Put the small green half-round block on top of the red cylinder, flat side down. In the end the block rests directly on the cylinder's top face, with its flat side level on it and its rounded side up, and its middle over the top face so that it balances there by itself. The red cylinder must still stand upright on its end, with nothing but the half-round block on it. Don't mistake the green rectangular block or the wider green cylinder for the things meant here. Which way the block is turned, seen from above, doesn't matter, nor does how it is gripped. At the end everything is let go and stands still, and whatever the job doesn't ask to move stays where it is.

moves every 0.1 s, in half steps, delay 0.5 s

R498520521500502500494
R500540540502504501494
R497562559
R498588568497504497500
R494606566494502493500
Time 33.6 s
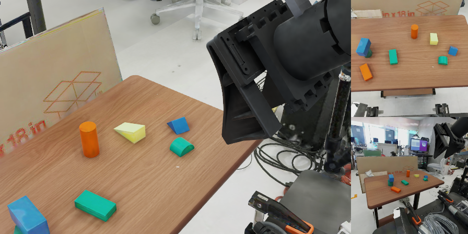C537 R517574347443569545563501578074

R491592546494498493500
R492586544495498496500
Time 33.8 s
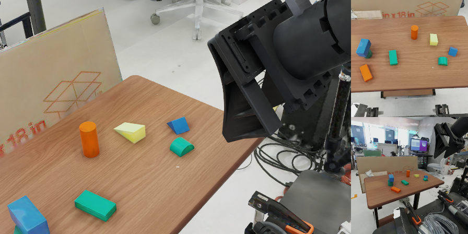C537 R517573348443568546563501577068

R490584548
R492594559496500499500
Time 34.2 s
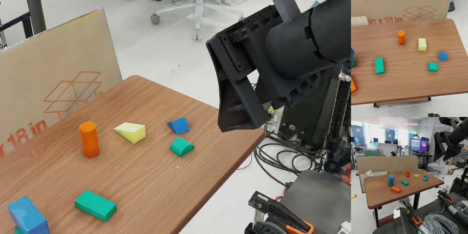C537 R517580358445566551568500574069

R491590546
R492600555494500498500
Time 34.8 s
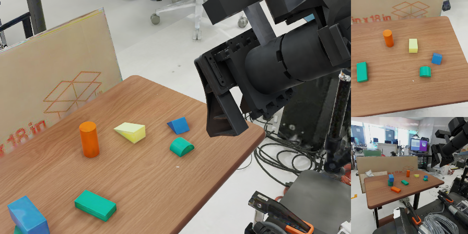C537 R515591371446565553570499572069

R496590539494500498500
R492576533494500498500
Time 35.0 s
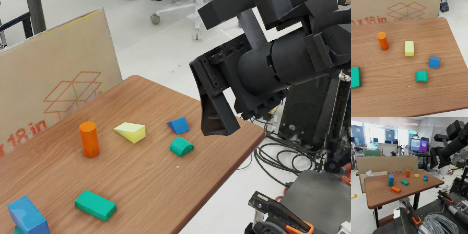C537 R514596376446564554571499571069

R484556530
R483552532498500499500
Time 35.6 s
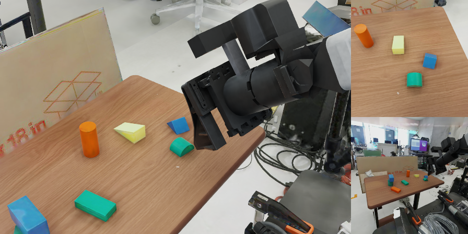C537 R513610385448566555573499569069

R498542516
R500542517
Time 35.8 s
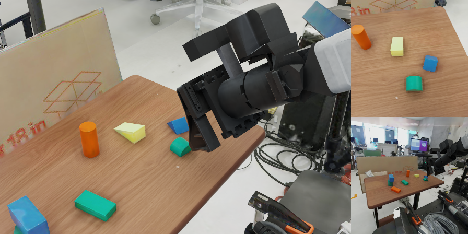C537 R511613387448565555573499569069

R500542517
R504538512
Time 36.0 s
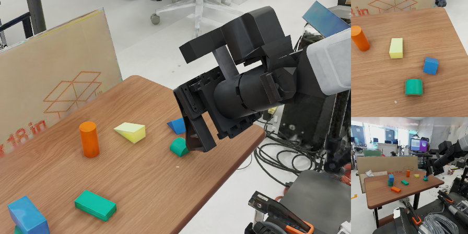C537 R510614389448565556573499569069

R505536508494502498500
R507534505494502498500
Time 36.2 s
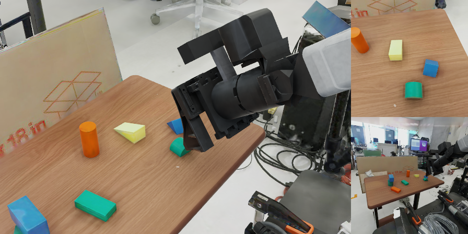C537 R509615390448564556573499569069

R507534503494502498500
R508536501493502495500
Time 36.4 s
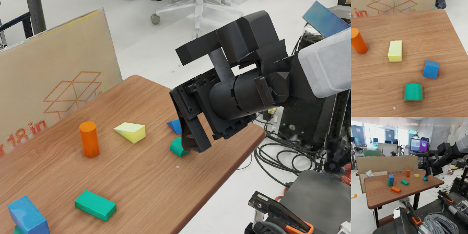C537 R508616391448564556573499569069

R510538502493502495500
R509534499493502495500
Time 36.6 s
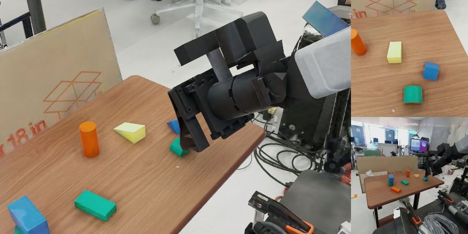C537 R508616392447564556573499569069

R507520498
R503506499
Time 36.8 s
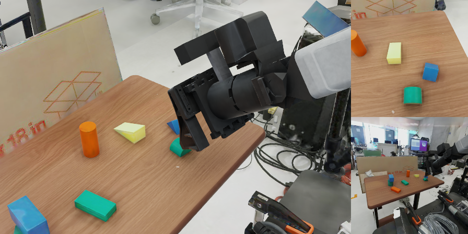C537 R507616392447563557573499569069

hold
hold
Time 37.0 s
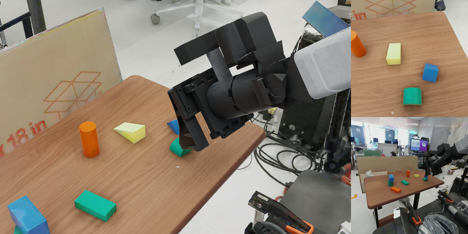C537 R508617393447563557573499568069

R489512513
R480522524
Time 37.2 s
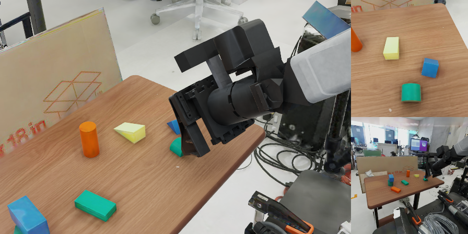C537 R508620393449565556573499568069

R477524527
R477524526
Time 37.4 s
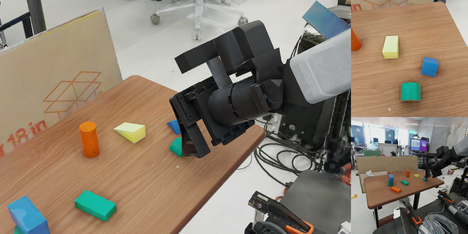C537 R509621393449565556573499568069

R479516522
R478510524
R480508520
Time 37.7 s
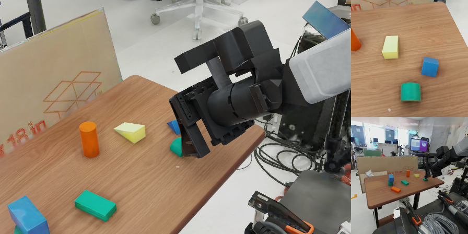C537 R508621393449566556573499568069

R481508516
R485506511
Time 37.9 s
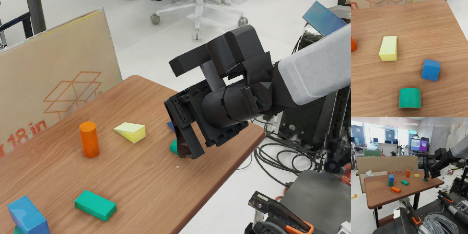C537 R507624395449566555573500568069

R486508510
R486508510
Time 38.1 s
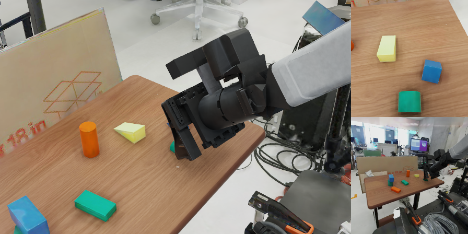C537 R505626397449567555573500568069

R483510511
R486506510
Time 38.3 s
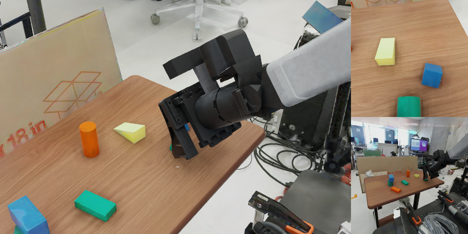C537 R504627399449566555573500568069

R487502506
R490498503
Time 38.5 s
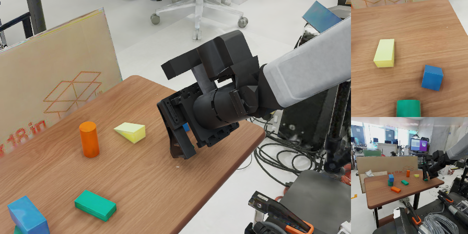C537 R504628399449566555573500568069

R491498501
R491500501
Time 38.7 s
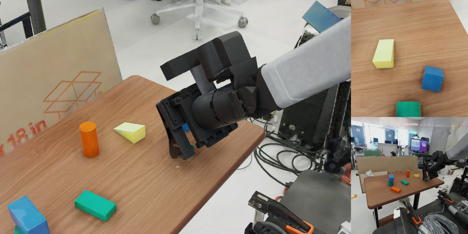C537 R503629400449566555573500568069

R491500501
R491500501
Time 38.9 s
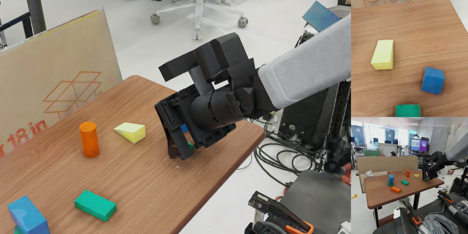C537 R503629401449566555573500568069

R496500500
hold
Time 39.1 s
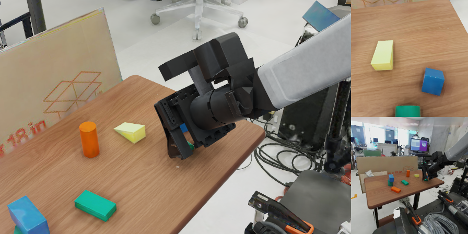C537 R502629401449566555573500568069

hold
hold
hold
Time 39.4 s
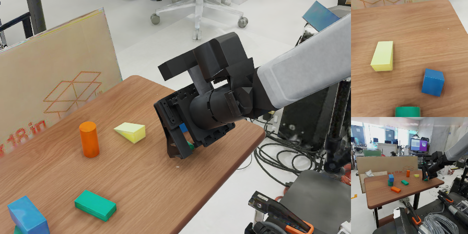C537 R502629401449566555573499568069

hold
hold
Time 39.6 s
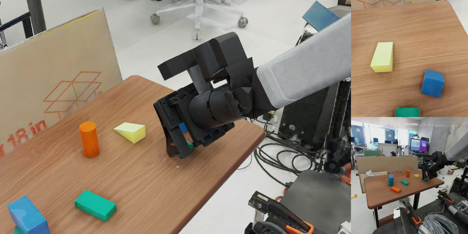C537 R502629401449566556573500568069

hold
R500500500500500500460
R500500500500500500460
R500500500500500500460
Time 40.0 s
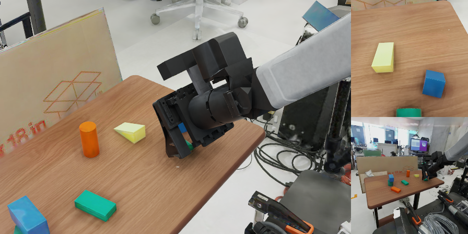C537 R502629401449566556573500568069

R500500500500500500467
R500500500500500500470
R500500500500500500470
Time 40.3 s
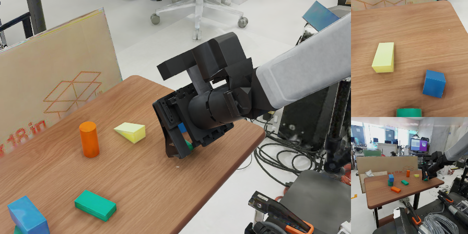C537 R502629401449566555573500568062

R500500500500500500470
R500500500
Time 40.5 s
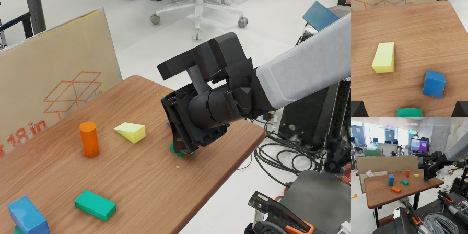C537 R502629401449566555573500568033

hold
hold
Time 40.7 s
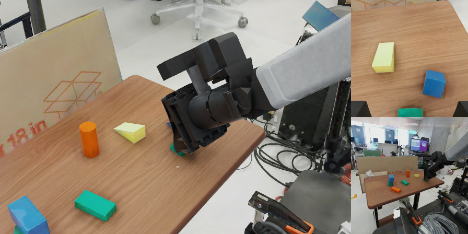C537 R502629401449566555573500568030

hold
R500490500
R500480500
R494450498
R489420496500498500490
R474392490498496499490
R461370483498494499490
R445362477498492499490
R435364469500492500490
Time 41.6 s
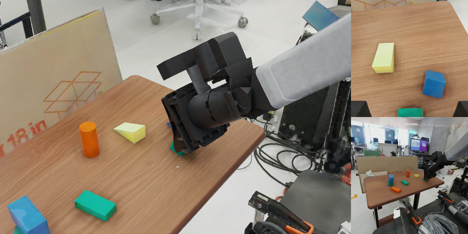C537 R501629402449565556573500568030

R433396464497494497490
R438434459494496493490
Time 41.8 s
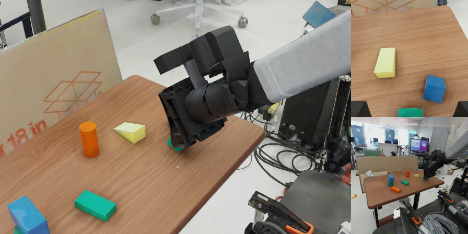C537 R500627402448565556573500568030

R454472463490498492490
R461520468488498487490
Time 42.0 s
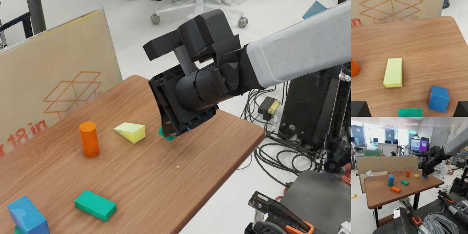C537 R496621403448566554572500569030

R471556470483500483490
R476566474483500483490
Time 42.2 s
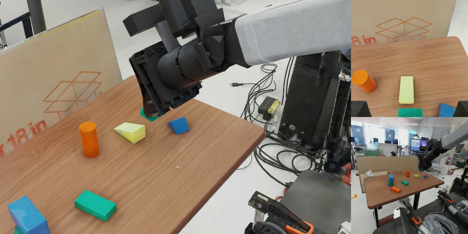C537 R489611403445563554570500571030

R483552478486502486490
R492528482491500490490
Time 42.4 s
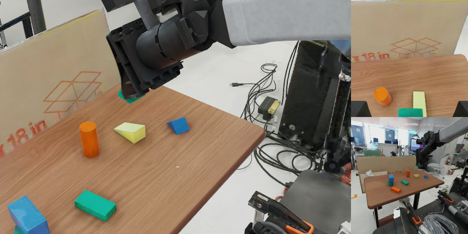C537 R478598400440558555568499574030

R495516485494500493490
R498516489496502494490
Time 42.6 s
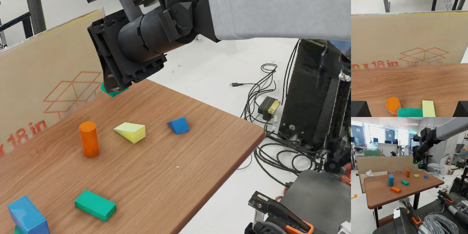C537 R473596399439558554566500575030

R497520492496502494490
R495526490495502492490
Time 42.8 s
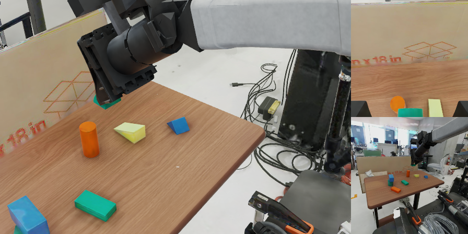C537 R470602398441562552566500575030

R495526492494500493490
R497524490494500493490
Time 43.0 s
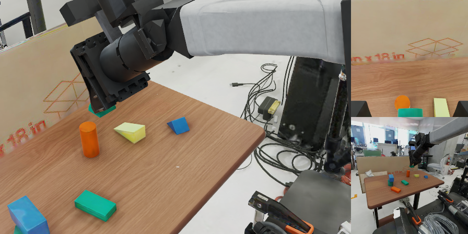C537 R468604397442563551566500575030

R500522489494500493490
R504518491496500494490
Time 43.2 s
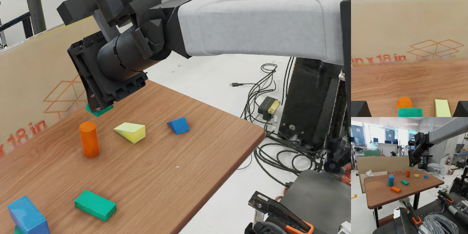C537 R467604396441563551566500575030

R505516491496500494490
R507512492496500494490
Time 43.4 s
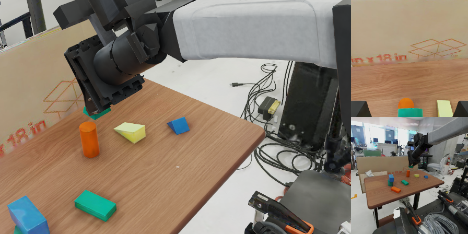C537 R466605396442563551566500575030

R508512495496500494490
R508512495496500494490
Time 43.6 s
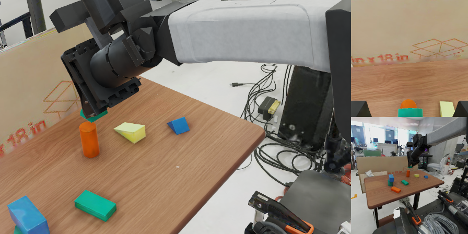C537 R465606396442563551566500575030

R508512495496500494490
R509510493496500494490
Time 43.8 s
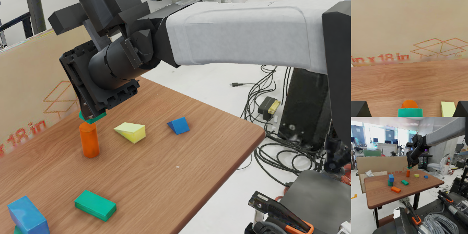C537 R464607396442563551566500575030

R508508495498500495490
R506506496
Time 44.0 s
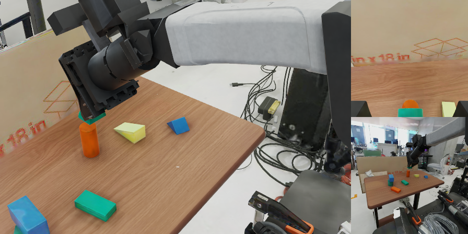C537 R464607396442563551566500575030

R503504497
hold
hold
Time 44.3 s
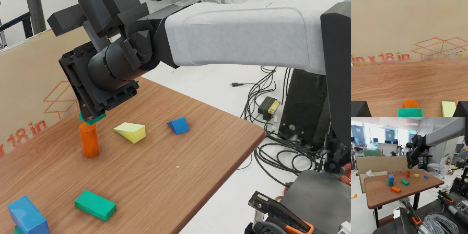C537 R464607395442564550566500575030

hold
R490502509
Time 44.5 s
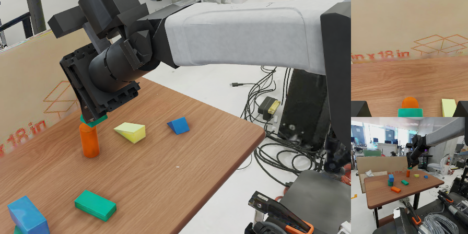C537 R465608395443565550566500575030

R482504519
R482504519
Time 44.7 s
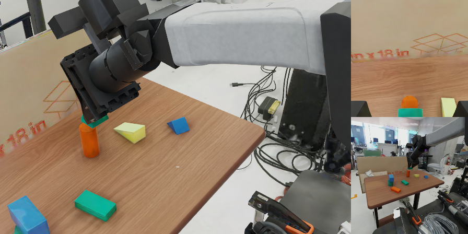C537 R465608395443565550566500575030

R488512515
R496518511
R493518512
R494514510
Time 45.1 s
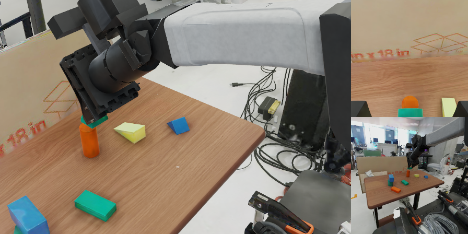C537 R464608395443565550566500575030

R497514507
R499510508
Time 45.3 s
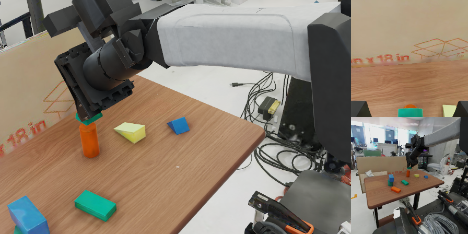C537 R462609397443565550566500575030

R499508508
R497510507
